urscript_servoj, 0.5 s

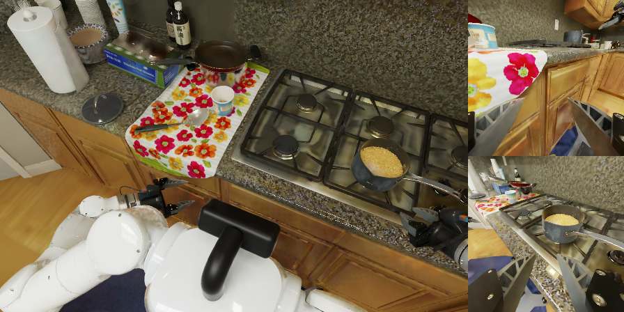R joints 105 -42 -140 -109 96 -15 48, 385 -348 148, 60 57 -56, 69 -72 0, 35. L joints -34 53 61 -98 -42 -23 -56, 284 287 -72, 73 -65 -21, -67 -74 0, 77. Camera -99 -67 886, 51 24 -83, 42 -91 0
servoj([1.8411, -0.7296, -2.4469, -1.9048, 1.6699, -0.2534, 0.8304]) # right
rq_move(153) # right
servoj([-0.5848, 0.9223, 1.0622, -1.7039, -0.7292, -0.4000, -0.9823]) # left
rq_move(29) # left

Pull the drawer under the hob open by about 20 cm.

servoj([1.8877, -0.6741, -2.6963, -1.8957, 1.5945, -0.5206, 0.9088]) # right
rq_move(150) # right
servoj([-0.7368, 1.0075, 1.2841, -1.6340, -0.5841, -0.4949, -0.9083]) # left
rq_move(8) # left
